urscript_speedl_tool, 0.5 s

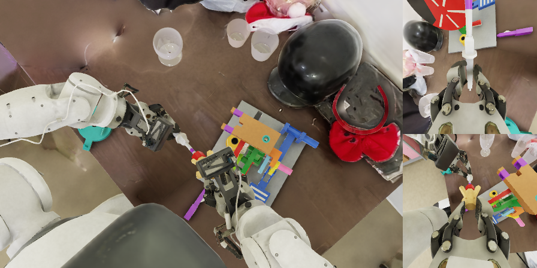R 24 999 93, -42 69 59, 88 14 46, 22. L -70 1133 210, 77 62 -15, -46 38 -80, 14. Camera 1264, 0 98 17, 100 0 0

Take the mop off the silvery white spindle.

speedl(in_tool([0.003, 0.000, -0.043, 0.00, 0.01, 0.00]), a=5) # right
rq_move(217) # right
speedl(in_tool([0.000, 0.000, 0.000, 0.00, 0.00, 0.00]), a=5) # left
rq_move(255) # left
